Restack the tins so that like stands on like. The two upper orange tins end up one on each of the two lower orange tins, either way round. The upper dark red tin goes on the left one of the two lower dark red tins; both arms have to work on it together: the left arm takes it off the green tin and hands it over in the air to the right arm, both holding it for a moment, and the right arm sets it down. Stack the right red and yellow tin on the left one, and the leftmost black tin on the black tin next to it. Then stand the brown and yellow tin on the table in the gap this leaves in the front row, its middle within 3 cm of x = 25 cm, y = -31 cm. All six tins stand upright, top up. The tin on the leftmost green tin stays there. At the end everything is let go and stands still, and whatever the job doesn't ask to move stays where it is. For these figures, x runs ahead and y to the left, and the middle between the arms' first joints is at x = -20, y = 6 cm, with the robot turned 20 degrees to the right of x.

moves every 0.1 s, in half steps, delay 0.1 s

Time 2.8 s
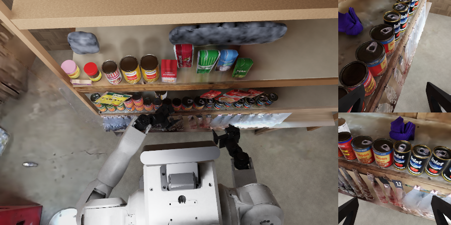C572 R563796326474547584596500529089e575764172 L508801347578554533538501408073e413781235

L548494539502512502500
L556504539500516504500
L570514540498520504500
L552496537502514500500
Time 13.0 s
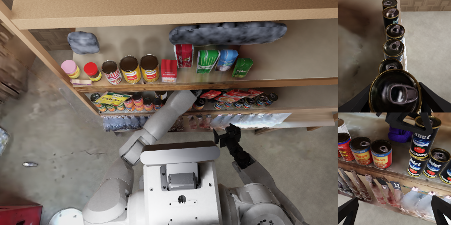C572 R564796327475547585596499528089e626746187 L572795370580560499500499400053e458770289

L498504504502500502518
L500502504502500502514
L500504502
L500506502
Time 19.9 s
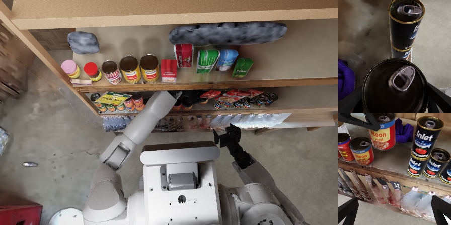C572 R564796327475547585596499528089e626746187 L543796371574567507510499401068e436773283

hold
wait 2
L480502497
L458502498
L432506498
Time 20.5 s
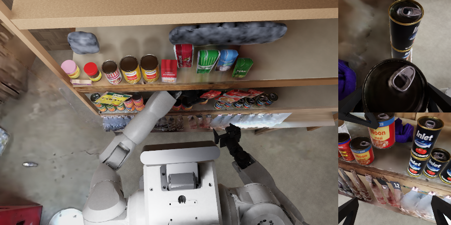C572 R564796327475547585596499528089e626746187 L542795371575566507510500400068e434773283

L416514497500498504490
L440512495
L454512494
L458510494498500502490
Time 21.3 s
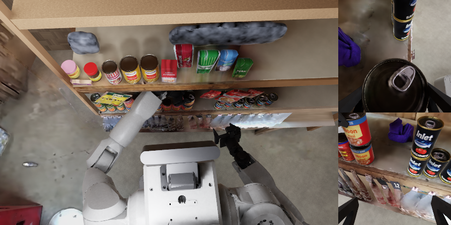C572 R564796327475547585596499528089e626746187 L524797370572569507510499401068e422772279

L498518500500500504519
Re508496506 L498510500500500504519
Re508496506 L498508500500498502514
L498510500
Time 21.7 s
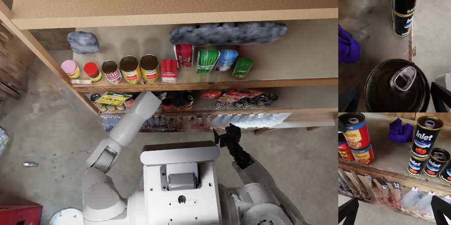C572 R564796327475547585596499528089e627746187 L523799371572569507510500400085e421772279

L498512496
L496512498
L498510498
L494498498500498494500
L488486497501498488500
L480478493501496480500
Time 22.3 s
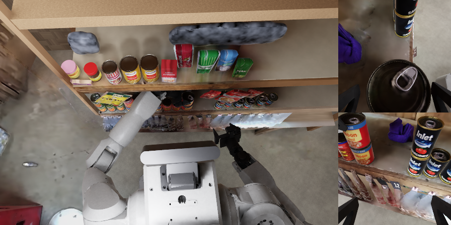C572 R564796327475547585596499529089e627745188 L523798371573568508511500401085e421772278

L476472491503496476500
L467482478503492478500
L466496468501490482500
R484500503 L463508446501486486500
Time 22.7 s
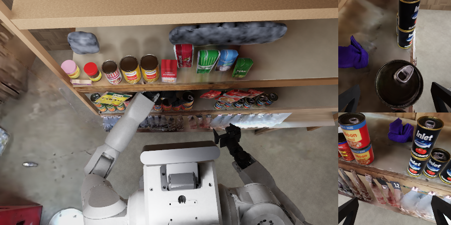C572 R564796327475547585596499528089e627746188 L519791370582555513515501401085e418775270

R468500508 L461516438501484488500
R471500508 L473516448500490494500
R483490515502502498500 L478518459498492496500
R465494516e491528526 L470510458500488494500
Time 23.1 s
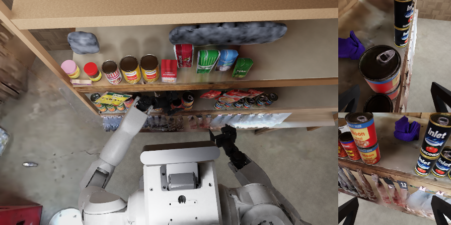C572 R559797327475548584596501529089e625749190 L512794360584550521524501403085e414778255

R439498519498500498500e478544535 L461502450505484490500
R453494517 L471510452500488492500
R461488526 L469526444498488494500
R477490519 L482514463498492496500
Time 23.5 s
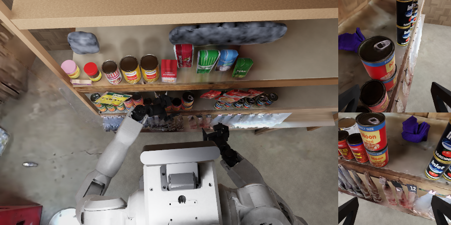C572 R550796329475549584596500528089e622755194 L506794354584545530533502406085e410779242

R453500511498500500500 L470502462502488492496
R441500517 L458508458505484490500
R428498526498502500500 L445508449505480488500
R451496523 L465522448498488494500
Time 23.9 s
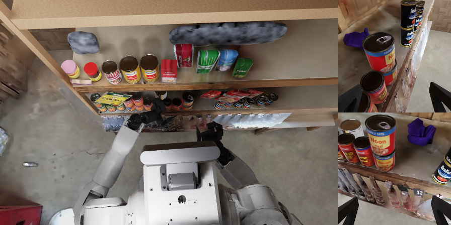C572 R540796331475550583596500528089e616761197 L500792349583538541543503410081e409779229

R457498524 L466520456500488494500
R447504523 L454510469505484490500
R431510522496500498500 L439504475507478488500
R449502521 L459516474502486494500
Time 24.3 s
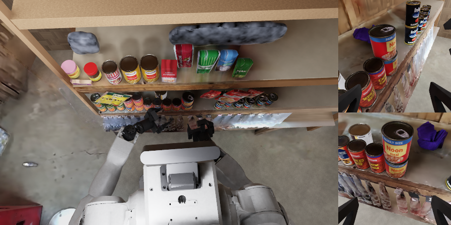C572 R528796334476550583596500528089e607769202 L491794343580531551553503415081e407777215

R457498526 L461520474500488494500
R450504527498504496500 L449510485504484492500
R431512524494502496500 L430508496508478492500
R443502521 L456510492504486494500
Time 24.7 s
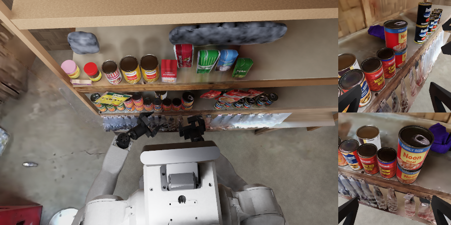C572 R518796337477552582596499527089e597776208 L480796341575526561562504422081e407775204

R456500532500502500500 L460514492502488494494
R454508540496504496500 L448510505504484492494
R441516545492504496500 L427510514506478492500
R446502533e449522545 L452514505504484496500
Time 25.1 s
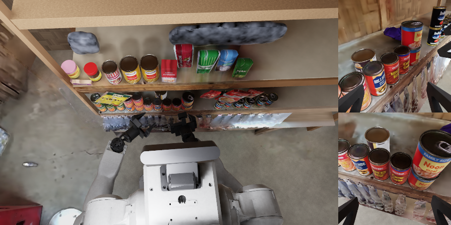C572 R508797343479555581597499526089e586781214 L470796341569520569570505429075e408774198

R462502542496504500500e455518550 L458514504504486496500
R467516552492506496500 L447510509506484494500
R458522564490506495500 L429510514508480492500
R461506548494504502500 L449512509504486494500
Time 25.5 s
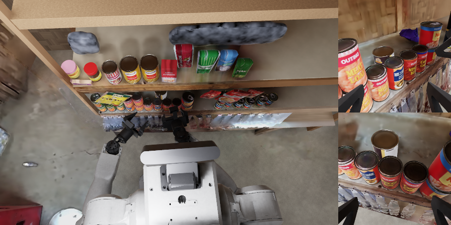C572 R499799350481558579597499524089e575785223 L459797344561514578578506437075e410773195

R471506553494504500500 L458512506504486494493
R477516561490506497500e451508561 L447508509506482492493
R470530566486508495500 L431508514506478492500
R477510555494506498500 L449514509502486496500
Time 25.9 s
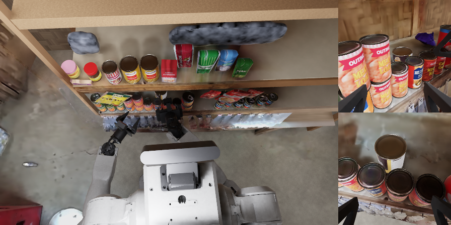C572 R493801360484563576598500521089e564787232 L448798346553507585585505447068e413774194

R477506557492504500500 L453510509504486494500
R481522561486502497500 L441508513508482492500
R482538569482504495500 L427510516508478492500
R483518547492502498500 L453512509504486496500
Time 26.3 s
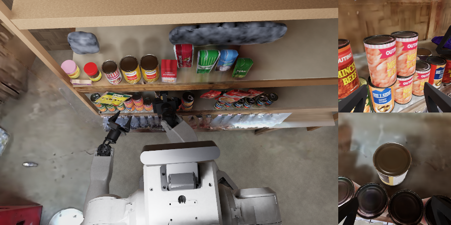C572 R489805371487568572598500518089e555787243 L437800349543502590590504457068e416775193

R488504533496502500500e490496542 L464506508504488494500
R497510524494500500500e502496534 L461502510506488494500
R501520520492500498500 L457502512506488494500
R501518518494500496500 L459504512504488496500
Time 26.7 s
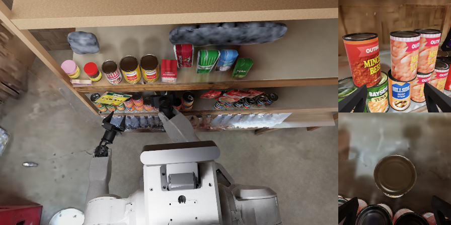C572 R486805378488571570599501517089e551787251 L428802350535498594594502465068e419776194

R497514514 L470502508504492496500
R499508512496500500500 L484502507502494498500
R500506506e511498517 L486502505502496498500
R500506502e515498515 L486502505502496498500
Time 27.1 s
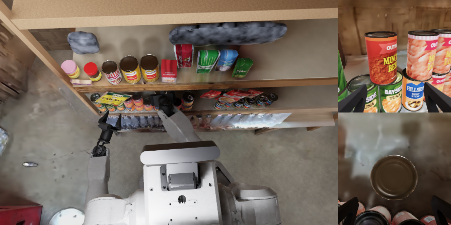C572 R486807379488573568599500517089e550786253 L423802352530495595595501470068e420777195

R506506504 L484502505502494498500
R508508504 L484500505502494498500
R506508502 L484500503502496498500
R500506500 L486502503502496498500
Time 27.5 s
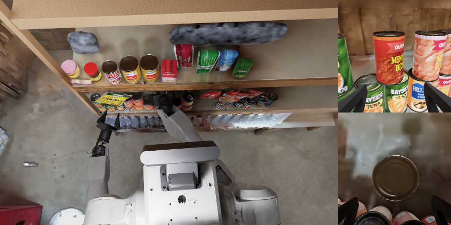C572 R486807380488573567599501517089e552786255 L420802352527494596596501473068e421777196

L490500503
hold
hold
hold
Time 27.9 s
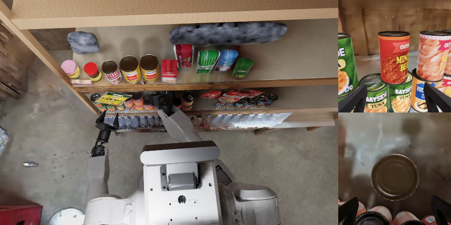C572 R486808380488573567599500517089e551786256 L419802353526493596597501474068e421778196

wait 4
R499512514496502500500
R496522528490504497500
R494532544486508497500
R485526549486508499500
R480522543486506501500e467482554
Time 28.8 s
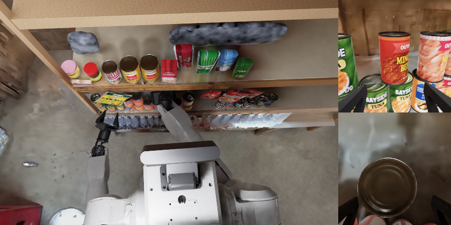C572 R486814387493579561599499513089e547784262 L419802353526493596597500474068e421778196

R486518533488504501500e481484549
R495510526494504500500
R497508516
R496502506498500500475
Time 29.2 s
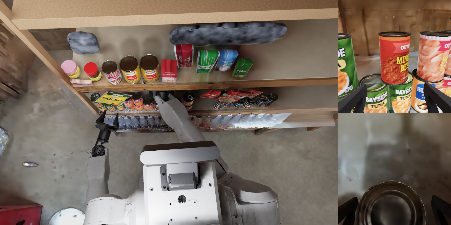C572 R485816392495582558600500510089e543782269 L419802353526493596597500474068e421778196

R496502500498500500475
R496500498498500500486
R498502498498500500491e506500504
R498502498500500500491e508500502
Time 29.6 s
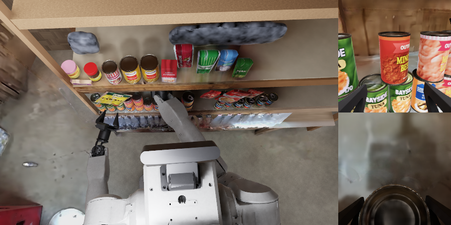C572 R485817393495582557600500509074e543781269 L419802353526493596597500474068e421778196

R500504498500500500491
R500484496506496500490
R500462496512494503490
R504424494526490505490
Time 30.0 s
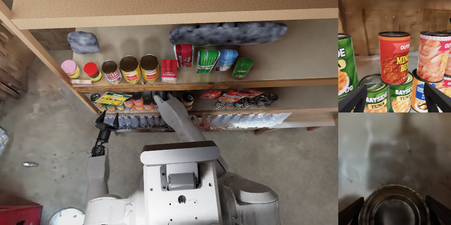C572 R485816392494582557599500511074e545782269 L419802353526493596597500474068e421778196

R504386498538488508490
R504368500542488508490
R508366502542488508490
R508392502534492506490
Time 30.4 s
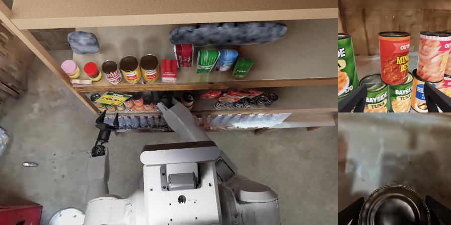C572 R485802389486569571598500520074e556784266 L419802353526493596597500474068e421778196

R502418500526494505490
R502456502514498503490e530496510
R494468502508498504490e515496511
R494472506506500504490
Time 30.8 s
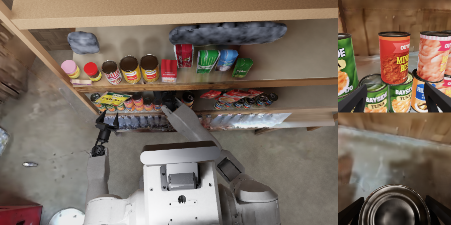C572 R487793389483561578597498523074e564784266 L419802353526493596597500474068e421778196

R494468506506500504490
R496468508506500504490
R496468508508500504490
R498474506506500504490
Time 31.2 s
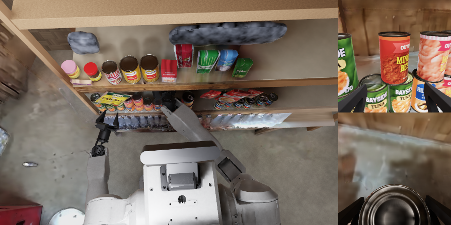C572 R486792388481560578597499524074e564783266 L419802353526493596597500474068e421778196

R500486504
hold
hold
hold
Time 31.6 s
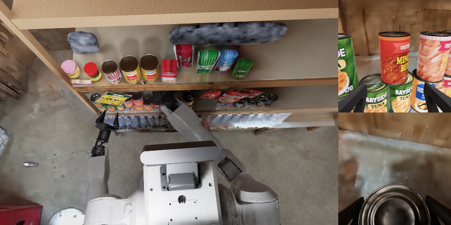C572 R486789389481558579597500524074e565783266 L419802353526493596597500474068e421778196

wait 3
R505500480
R510500460
R515502437502498500490
R522508423
R526512423502498498490
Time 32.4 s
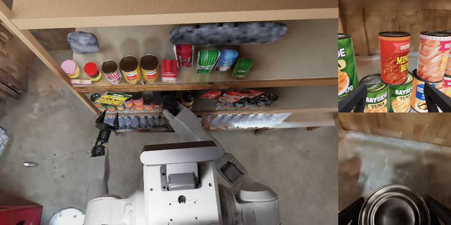C572 R487787382479557580597501525074e568784261 L419802353526493596597500474068e421778196

R522510423
R524506425502498500490
R522502421504500500490
R515504445
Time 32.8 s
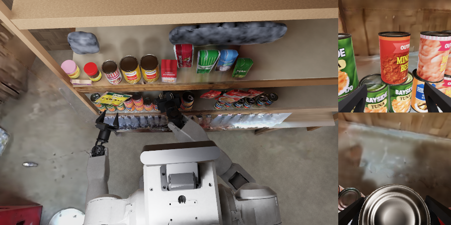C572 R492788368479556580597500526074e576785250 L419802353526493596597500474068e421778196

R519510447
R523508439500498500490
R524500435e528496429
R539516440e530492426
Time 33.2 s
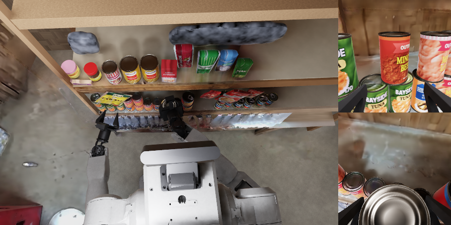C572 R496788357478554581596500526074e582785240 L419802353526493596597500474068e421778196

R549528445496504498490
R534520460
R545524474498504498490
R559526483498506500490
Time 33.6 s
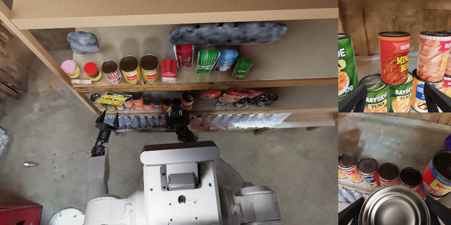C572 R503792349479556580597500525074e588783228 L419802353526493596597500474068e421778196

R565526482496506500490
R567536476492506498490e531484452
R563538475492506498490e525484449
R565536476494508498490
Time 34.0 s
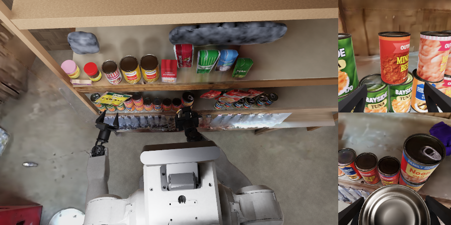C572 R517797347484558580598500520074e595780222 L419802353526493596597500474068e421778196

R537524480
R545526486494504500490
R556528493492506500490
R566530494490508497490
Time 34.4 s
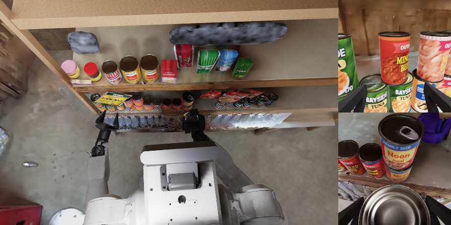C572 R526801344486561578599501517074e599777217 L419802353526493596597500474068e421778196

R568534504484508495490
R561536513478510497490
R547528519484508497490
R533520524486508497490
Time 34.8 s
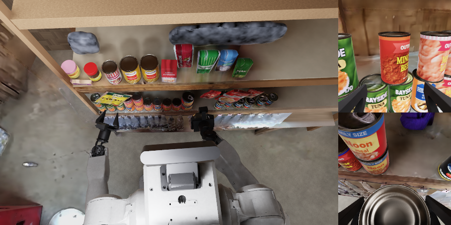C572 R539806346492568573599500511074e601776216 L419802353526493596597500474068e421778196

R523516525482506499490
R523516527482506499490
R521510527488506499490e498506538
R517512519490504499490e510500535
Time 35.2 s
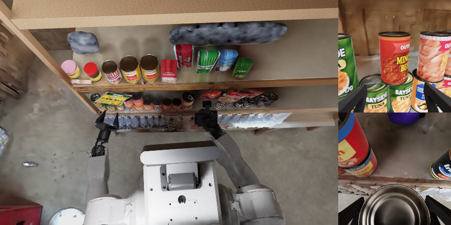C572 R543808351495575566600500506074e597779221 L419802353526493596597500474068e421778196

R511512511494502498490
R514512507494502496490
R512514507492502498490
R512512509492502500490e511498523
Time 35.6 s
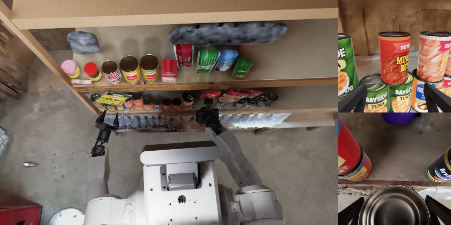C572 R545808354497578563600500505074e598779225 L419802353526493596597500474068e421778196

R511510511492502500490e517496527
R513510513492502498490
R516510509494502496490
R510510503e511496511
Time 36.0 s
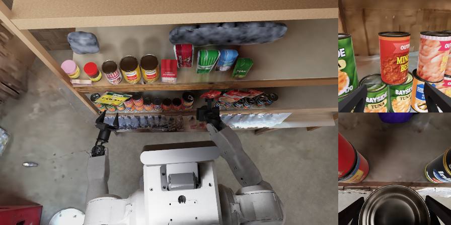C572 R547809356498580560600500503074e599779229 L419802353526493596597500474068e421778196

R500510496e512496505
R504508498
R504510496
R504508498
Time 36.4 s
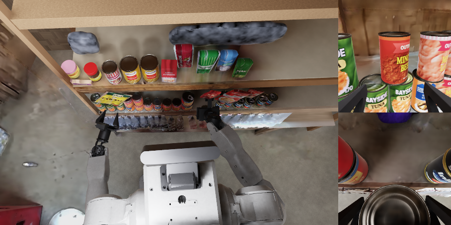C572 R547809356497581559600501503074e600779230 L419802353526493596597500474068e421778196

R504508498
R504506498
hold
hold
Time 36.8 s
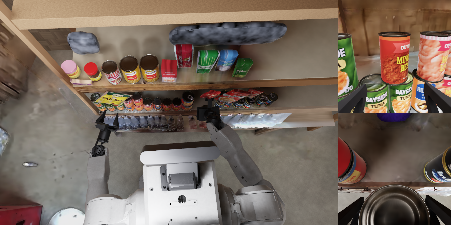C572 R547810356498581559600501503074e600779231 L419802353526493596597500474068e421778196

hold
R499504514
R500508530
R499508554498500500490
R498506570e504498574
R494506570e510494577
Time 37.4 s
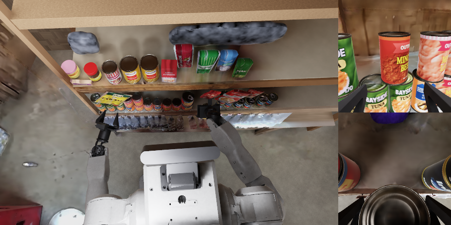C572 R549813362500582557600499503074e599779236 L419802353526493596597500474068e421778196

R496504566500500502490
R503512546
R502518534e514490543
R493516520e522486533
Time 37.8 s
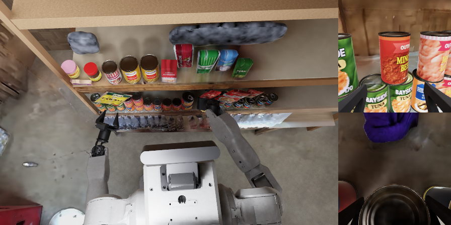C572 R549815373500582557600499502074e600778247 L419802353526493596597500474068e421778196

R495512512498498502490
R505502510498500500514
R504500508500502500508
R500500502500500500505
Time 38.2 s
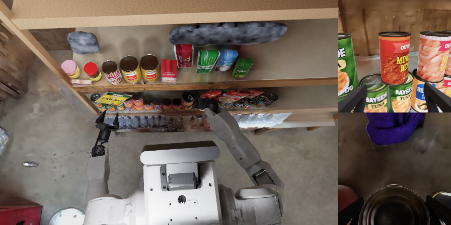C572 R548817375498583556600500503079e602777251 L419802353526493596597500474068e421778196

R498506496e506496502
R498508494
R500508496
R499496478500500500500
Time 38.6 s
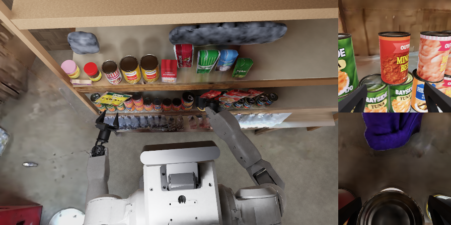C572 R548816376499582557600500503081e603777251 L419802353526493596597500474068e421778196

R498484460504500500500
R495470442508498502500
R494474426508496502500e549480445
R500478434506498500500e549478455
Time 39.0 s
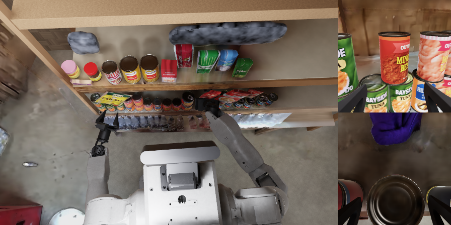C572 R547811369498580560600501503081e606776246 L419802353526493596597500474068e421778196

R495480448508492500500
R479484453512486503500
R458484454516478505500
R452486453518474507500
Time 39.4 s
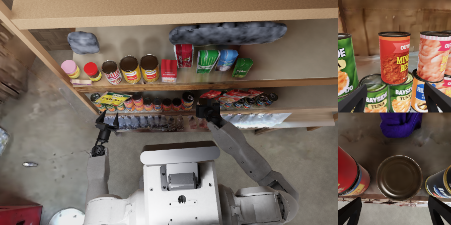C572 R545807360493574567600501509081e615771239 L419802353526493596597500474068e421778196

R449492451520470507500
R448490453522468505500
R448488453522468505500
R448486453522470507500
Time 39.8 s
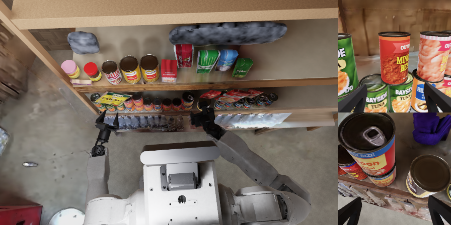C572 R534804352475563574596503529081e624765235 L419802353526493596597500474068e421778196

R444486455522470507494
R440488457520468507494
R434490470520470509495
R431486484520472509500e490510507
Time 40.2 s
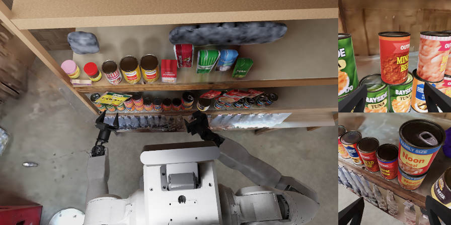C572 R523802343456550575587502549075e629761234 L419802353526493596597500474068e421778196

R448488495514480507500e486512507
R448496507508484506494
R437498515510484509494
R433498520512482509500
